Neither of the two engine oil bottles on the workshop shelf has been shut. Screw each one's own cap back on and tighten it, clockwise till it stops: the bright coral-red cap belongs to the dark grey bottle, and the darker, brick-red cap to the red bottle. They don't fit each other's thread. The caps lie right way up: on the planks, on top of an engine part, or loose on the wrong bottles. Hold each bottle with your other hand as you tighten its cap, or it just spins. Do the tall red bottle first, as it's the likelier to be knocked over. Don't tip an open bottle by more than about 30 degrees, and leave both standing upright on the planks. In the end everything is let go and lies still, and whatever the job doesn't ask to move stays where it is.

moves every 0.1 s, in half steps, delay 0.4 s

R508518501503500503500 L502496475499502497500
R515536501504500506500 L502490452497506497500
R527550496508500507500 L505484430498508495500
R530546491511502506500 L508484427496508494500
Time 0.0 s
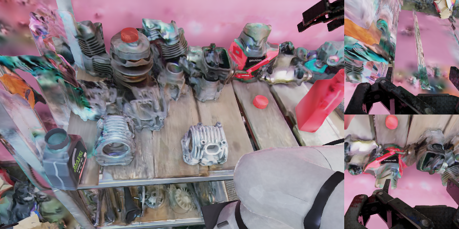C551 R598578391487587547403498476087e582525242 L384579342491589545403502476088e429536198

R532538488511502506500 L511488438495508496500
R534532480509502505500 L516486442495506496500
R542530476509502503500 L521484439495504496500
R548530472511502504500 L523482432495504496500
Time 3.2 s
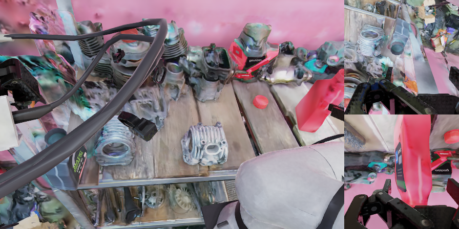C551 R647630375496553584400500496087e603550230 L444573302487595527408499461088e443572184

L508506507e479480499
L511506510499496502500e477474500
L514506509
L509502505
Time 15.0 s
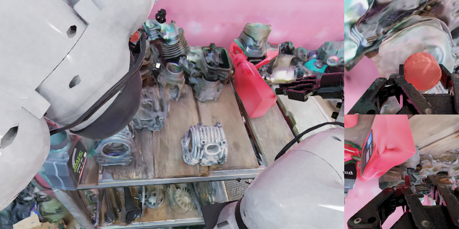C551 R600629389434562543437486424037e626554248 L477617421500600500474500403056e472542301

R535482533467500493518
R530484536466500488508
R528486535467502486500
R522488533467502484500
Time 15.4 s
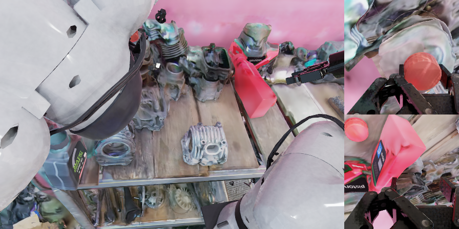C551 R608625397436573524436468430075e629542267 L477617421500600500474500403056e472542301

R517490531470504483500
R510494533471504479500
R505496534472502476500
R496500535475504474500
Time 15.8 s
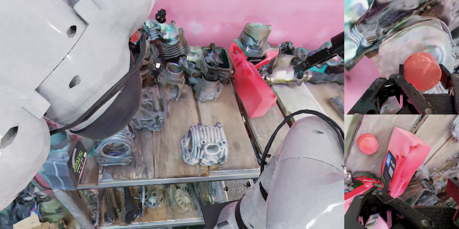C551 R614622404444583505432458440088e627533287 L477617421500600500474500403056e472542301

R492504535477506475500
R482512534480506472500
R474514538481506470500
R461520539483506469500
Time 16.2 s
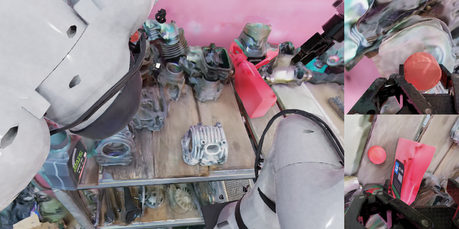C551 R616620410459590488424459450088e621528304 L477617421500600500474500403056e472542301

R457524540488508468500
R472518526494506481500
R471516524497506484500
R468520525500510483500
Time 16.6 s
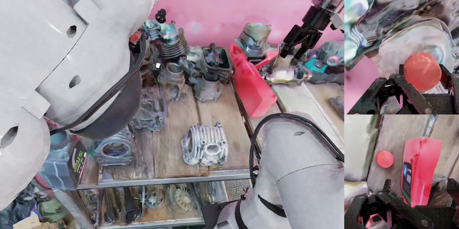C551 R611623418478595476414470459088e615527318 L477617421500600500474500403056e472542301

R447528530499508478500
R463520521500504487500
R482514515502504494500
R485512514504506495500
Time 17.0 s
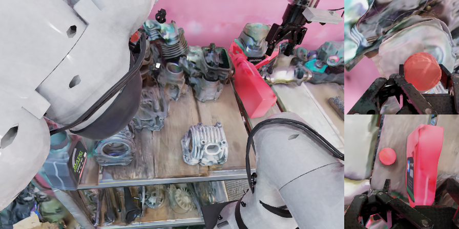C551 R604626424492596472408482465088e610527327 L477617421500600500474500403056e472542301

R470516513504506493500
R473514512502504494500
R487510506501504496500
R489508507
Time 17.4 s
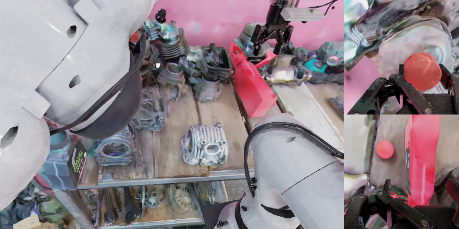C551 R597629428499596473406490468088e606528332 L477617421500600500474500403056e472542301

R485508507503502497500
R487510508
R489510507501502496500
R489508507
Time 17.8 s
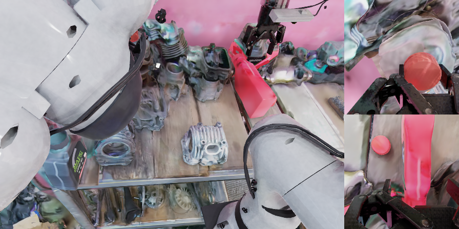C551 R592632430503597475405495471088e605528334 L477617421500600500474500403056e472542301

R492506506
R497504501
hold
hold
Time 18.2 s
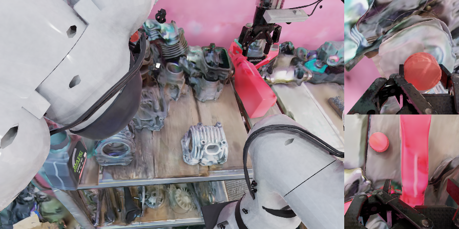C551 R589633431505597476404498471088e604528335 L477617421500600500474500403056e472542301

hold
R499520496
R501536492
R502556488502502501500
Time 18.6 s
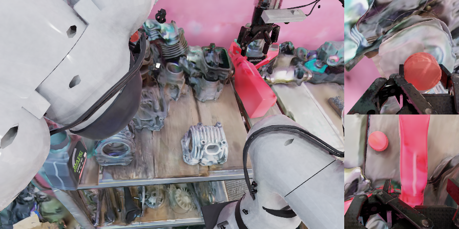C551 R589633432505597476404498472088e603529336 L477617421500600500474500403056e472542301

R505560487
R505562485
R503560486
R502556488
R501550490
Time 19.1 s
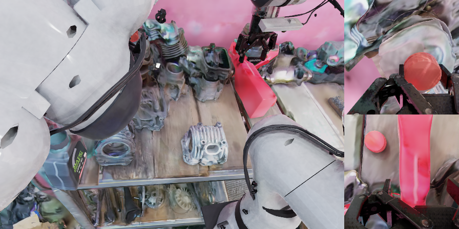C551 R589641430505597476404498472088e606531337 L477617421500600500474500403056e472542301

R502536494
R502528494
R501512498500502500460
R500506500500502500460
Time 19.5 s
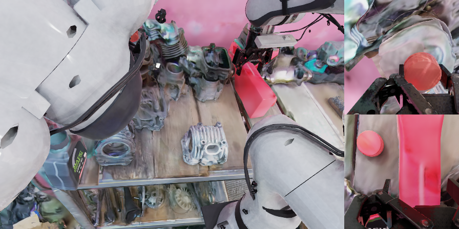C551 R590653427505597476404498472088e609534338 L477617421500600500474500403056e472542301

R499500502500502500460
R500500500500500500460
R498500499500500500460
R499504497500500500460
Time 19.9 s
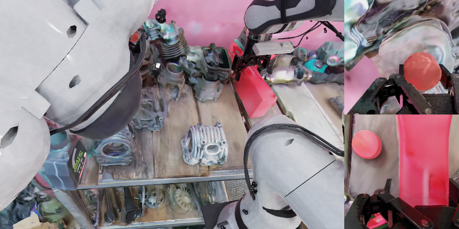C551 R590658426504597476404498473079e610535339 L477617421500600500474500403056e472542301

R499504497500500500460
R499504497500500500460
R499504497
R499504497
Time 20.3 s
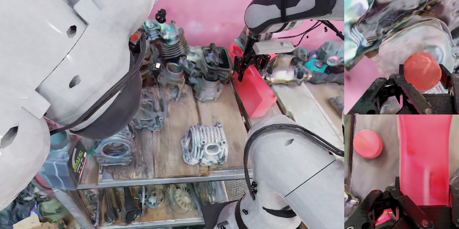C551 R590657426505597476404498473060e610535339 L477617421500600500474500403056e472542301

R499504497
R499504497
R499500496506500502490
R501494492509500503490
R501482485519500507490
R503470478521500505490
R507460473529500508490
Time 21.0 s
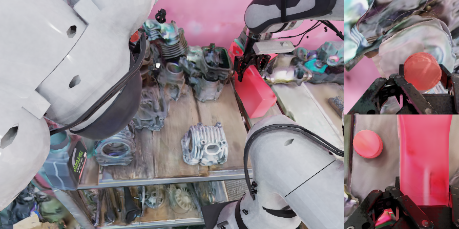C551 R590657426505597477404498473059e610535338 L477617421500600500474500403056e472542301

R508458471533500509490e497448406
R511458468535500510490e492452400
R510462463535500508490
R509464461535500508490
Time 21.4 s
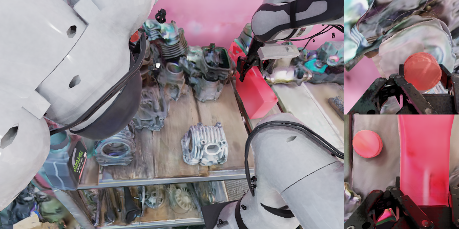C551 R591654424500600490404498473058e610529328 L477617421500600500474500403056e472542301

R508466458535498508490
R504472459531490509490
R498476461528482510490
R498480463526476511490
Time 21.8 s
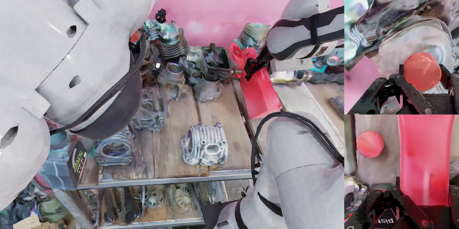C551 R592647418493599516404498472058e609520310 L477617421500600500474500403056e472542301

R500482464526474511490
R502484465522474510490
R503488467521474512490
R509490469519472513490
